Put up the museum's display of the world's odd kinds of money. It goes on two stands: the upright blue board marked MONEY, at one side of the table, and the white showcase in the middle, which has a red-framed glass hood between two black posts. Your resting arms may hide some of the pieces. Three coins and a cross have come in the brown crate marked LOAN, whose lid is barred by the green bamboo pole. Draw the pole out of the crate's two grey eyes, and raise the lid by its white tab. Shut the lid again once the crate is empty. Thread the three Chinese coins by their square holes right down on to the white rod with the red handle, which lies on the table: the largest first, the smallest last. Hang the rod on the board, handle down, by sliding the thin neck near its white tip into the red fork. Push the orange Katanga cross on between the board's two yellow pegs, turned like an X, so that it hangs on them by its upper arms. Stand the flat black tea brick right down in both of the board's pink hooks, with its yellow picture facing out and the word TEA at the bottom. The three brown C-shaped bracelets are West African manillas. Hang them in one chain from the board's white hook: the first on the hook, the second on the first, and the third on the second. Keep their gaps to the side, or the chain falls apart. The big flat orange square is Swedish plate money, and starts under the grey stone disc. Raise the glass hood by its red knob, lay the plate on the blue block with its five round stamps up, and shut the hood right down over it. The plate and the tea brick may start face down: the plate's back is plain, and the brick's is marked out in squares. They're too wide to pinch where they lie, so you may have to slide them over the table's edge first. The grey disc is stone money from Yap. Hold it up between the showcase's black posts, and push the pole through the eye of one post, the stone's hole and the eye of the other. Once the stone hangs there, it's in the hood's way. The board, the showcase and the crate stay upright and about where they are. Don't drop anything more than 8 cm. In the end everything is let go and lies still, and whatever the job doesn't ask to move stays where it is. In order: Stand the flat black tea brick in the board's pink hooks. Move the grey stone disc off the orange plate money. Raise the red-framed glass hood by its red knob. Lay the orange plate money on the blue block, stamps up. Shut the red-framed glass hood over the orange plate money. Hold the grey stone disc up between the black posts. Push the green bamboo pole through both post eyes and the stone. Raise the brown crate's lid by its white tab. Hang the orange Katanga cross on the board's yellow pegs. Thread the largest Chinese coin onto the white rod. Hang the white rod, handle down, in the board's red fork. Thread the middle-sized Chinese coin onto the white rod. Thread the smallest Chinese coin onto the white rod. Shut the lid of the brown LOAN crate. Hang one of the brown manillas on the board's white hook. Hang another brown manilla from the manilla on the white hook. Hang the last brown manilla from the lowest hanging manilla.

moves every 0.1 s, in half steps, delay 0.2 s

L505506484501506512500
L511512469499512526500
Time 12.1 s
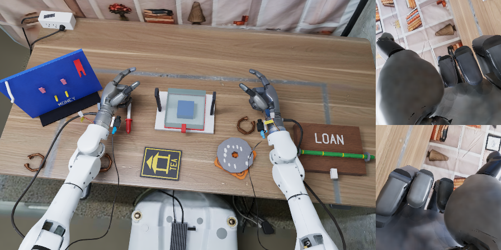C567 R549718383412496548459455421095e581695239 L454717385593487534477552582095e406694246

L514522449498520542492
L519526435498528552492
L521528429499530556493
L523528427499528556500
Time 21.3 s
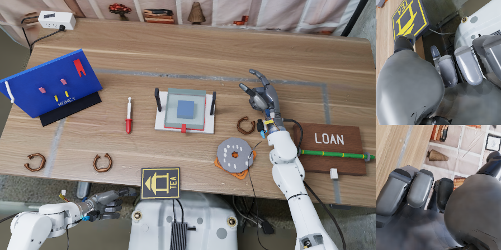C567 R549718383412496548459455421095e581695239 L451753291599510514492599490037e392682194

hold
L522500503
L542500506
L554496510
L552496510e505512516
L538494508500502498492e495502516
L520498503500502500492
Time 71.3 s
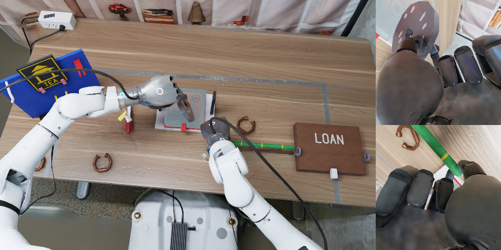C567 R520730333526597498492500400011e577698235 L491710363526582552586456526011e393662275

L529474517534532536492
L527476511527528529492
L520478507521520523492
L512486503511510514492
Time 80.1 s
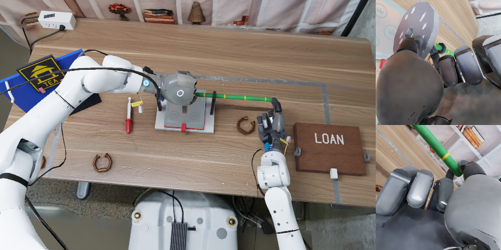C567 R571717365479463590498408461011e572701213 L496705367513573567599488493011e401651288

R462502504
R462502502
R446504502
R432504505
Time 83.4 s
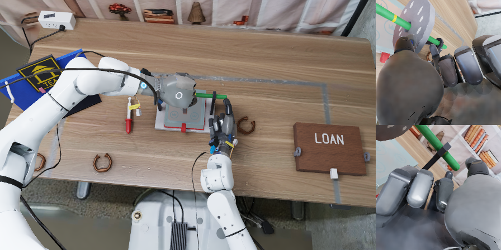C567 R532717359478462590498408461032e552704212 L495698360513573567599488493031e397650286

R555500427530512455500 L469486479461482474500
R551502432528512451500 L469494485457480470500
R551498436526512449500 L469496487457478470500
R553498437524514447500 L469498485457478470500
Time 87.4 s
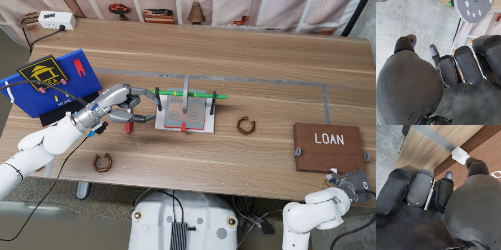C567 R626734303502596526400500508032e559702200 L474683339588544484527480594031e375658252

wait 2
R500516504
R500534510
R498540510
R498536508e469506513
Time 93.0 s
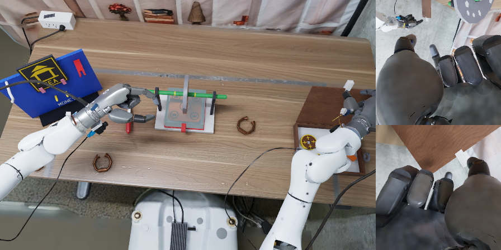C567 R630699356498575567400505492039e562702232 L474683339588544484527480594031e375659252

R506554422459462482510
R505554424459460482508
R506552424459460482510
R508552422459462482508
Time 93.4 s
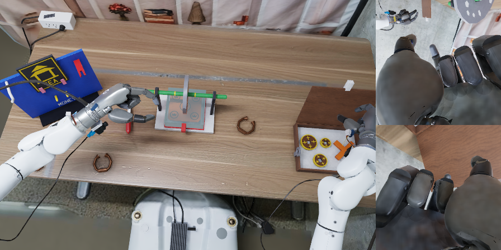C567 R628709342492591541409510460051e580698214 L474683339588544484527480594031e375659252

R508554424459462482510
R508556424459462482508
R507546438465468486508
R508536450473476489505
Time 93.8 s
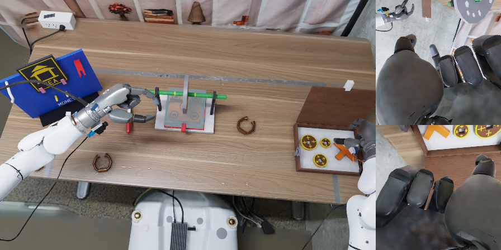C567 R628720327497600509427504432065e593689202 L474683339588544484527480594031e375659252

R505520472486488495500
R505510488494498498500
R502502496
hold
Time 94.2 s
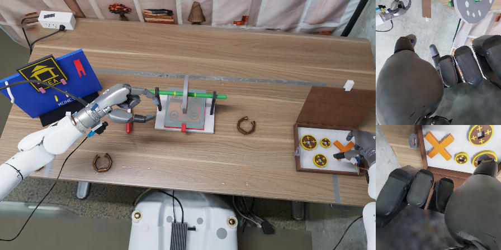C567 R629723322500600500433500426068e598684199 L474683339588544484527480594031e375659252

hold
hold
R511518516500504500491
R519534531500508500491
R528556553500512500479
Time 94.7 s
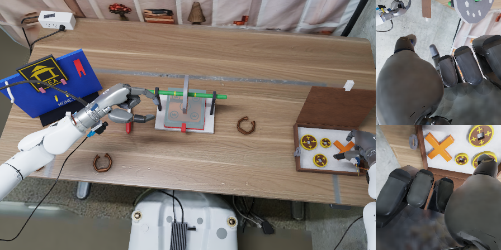C567 R630724323500600500432500427066e598685201 L474683339588544484527480594031e375659252

R535570568500514500483
R529562563500512502486
R520548551500510502491
R511524530
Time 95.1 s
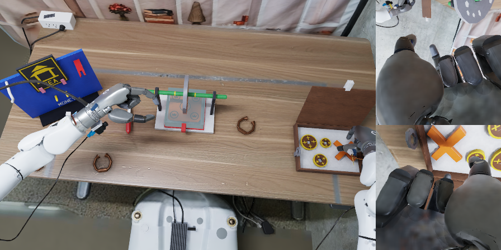C567 R637736333500600500425500433037e598687210 L474683339588544484527480594031e375659252

R499508512
R498500504
hold
hold
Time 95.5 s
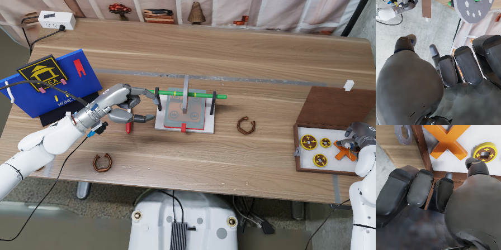C567 R638739337500600500424500435033e597688216 L474683339588544484527480594031e375659252

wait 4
R500516500
R500530500
R498542498
R498546498
R498538498
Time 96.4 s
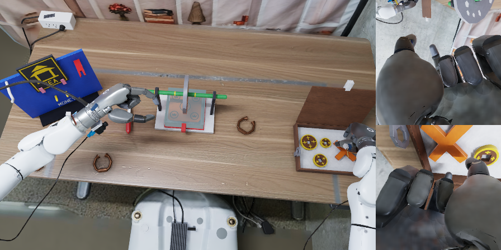C567 R638744337500600501424500435033e596688216 L474683339588544484527480594031e375659252

R498526498
R500514502500500500486
R500510502500500500486
R498508500500500500479
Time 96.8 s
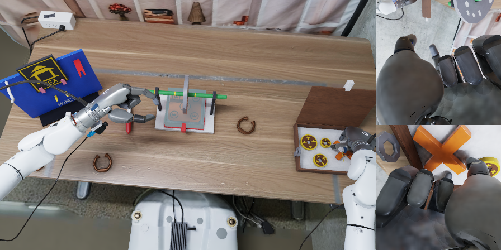C567 R638750337500600500424500435024e595689216 L474683339588544484527480594031e375659252

R498504498500500500484
R498504498498500500488
R498504498498500500488
R498504498498500500489
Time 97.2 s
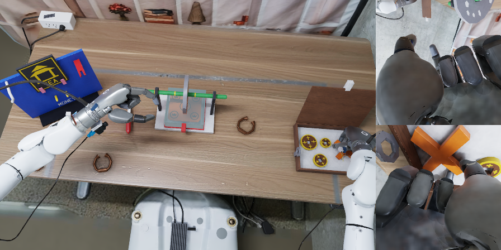C567 R639750337500600501424501436015e595690217 L474683339588544484527480594031e375659252

R498504496
R498504498
R498504498
R498478498
R498452498
R502434502
R510430508
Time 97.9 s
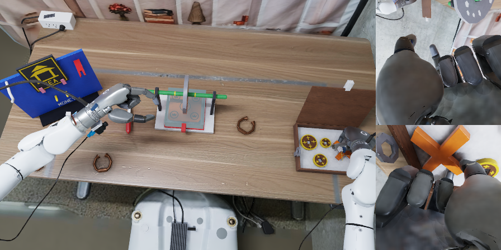C567 R637748336499600498424498435015e595689217 L474683339588544484527480594031e375659252

R508456506
R506478504
R504490502
R506490502
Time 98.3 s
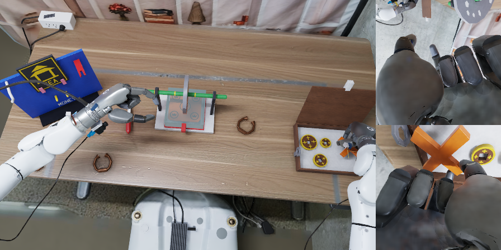C567 R637740337500600499424499435015e597688216 L474683339588544484527480594031e375659252

R506490504
R506490504
R504492504
R502494502
R502496502
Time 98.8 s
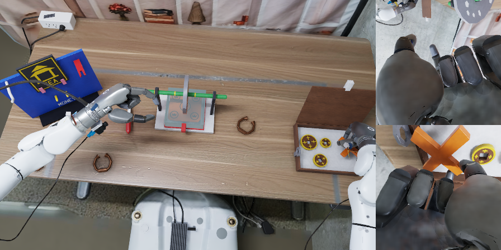C567 R638739337500600499424499435015e597688216 L474683339588544484527480594031e375659252

hold
hold
hold
R474490511510494500490 L512518499490500494500
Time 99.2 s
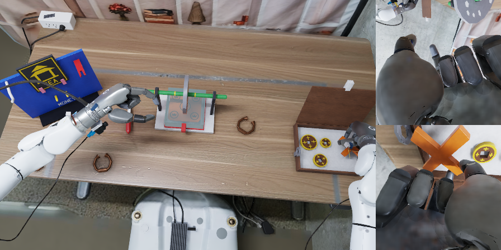C567 R638739337500600500424500435015e596688215 L474683339588544484527480594031e376660252

R447480522520488499490 L526536497477498489500
R407472528532480501490 L544566494463496484500
R383464529538474502490 L556580489455496480500
R373462524540472506490 L561590487453498478500
R375460520542474508490 L559590487453498478500
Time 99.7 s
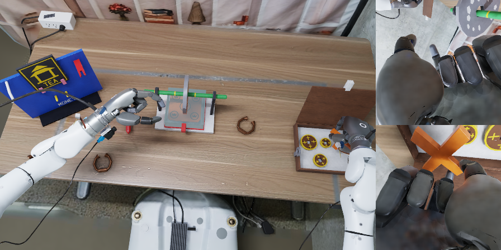C567 R622732344499598522432516428015e592691209 L481693340593529479522499597031e380666252

R376462510541474512490 L560590489451496478500
R372464502539472518490e476504459 L560588489451496478500
R369468490539472526490e480502465 L551574488461498484500
R369474482537472530490 L542558490471498487500
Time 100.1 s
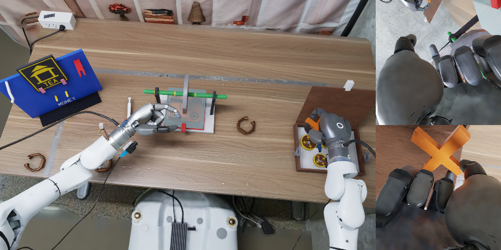C567 R597721348484585550445535424015e585694201 L492709339597505476522528593031e387677253

R375480472532472537490 L520530495486498493500
R380478465528472543490 L508514496
R392480463522474549490
R398482461516474553490
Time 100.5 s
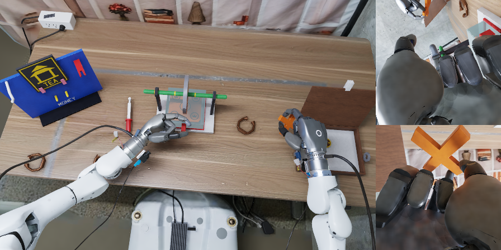C567 R572713344454561564450542424015e580695197 L498717337597497477523539589031e392682252

R406480466510476554490
R411480470509476556490
R413482474503478558490
R415486480497480558490
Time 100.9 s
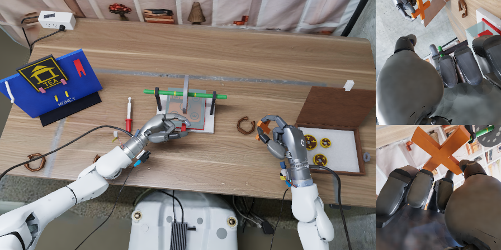C567 R554707336425530558449530419015e576698198 L498717337597497477523539589031e393682252

R415486488491480556490
R416488494487480557490
R414490502481482557490
R412494508479484555490
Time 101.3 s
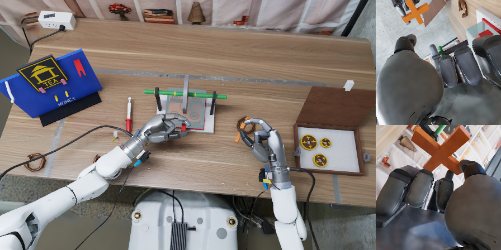C567 R539704334412499547453504412015e569700200 L497717337597497477523539589031e393682252

R410492512474486553490
R409492516470486553490
R423490514476488543490e472504495
R436492511481490531490e480502499
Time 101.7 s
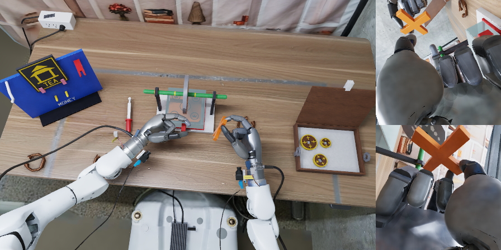C567 R524703338414472543465471411015e561702200 L498717337597497477523539589031e393682252

R464496506491494514490
R484492501498498506490
R496496500
R496496500
